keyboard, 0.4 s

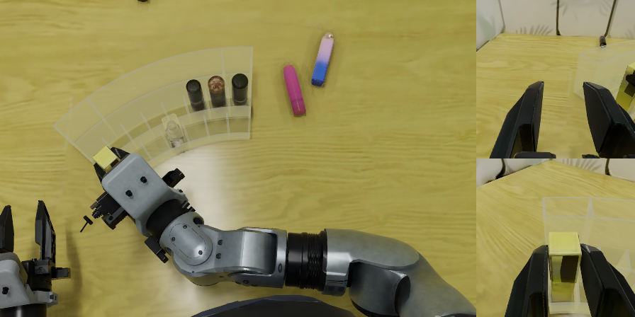R -155 625 163, -68 29 67, 71 3 71, 21. L -243 605 98, -12 11 99, 99 0 12, 32. Camera 708, 0 97 26, 100 0 0

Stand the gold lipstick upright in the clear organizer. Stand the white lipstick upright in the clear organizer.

R> f7 w1 x21
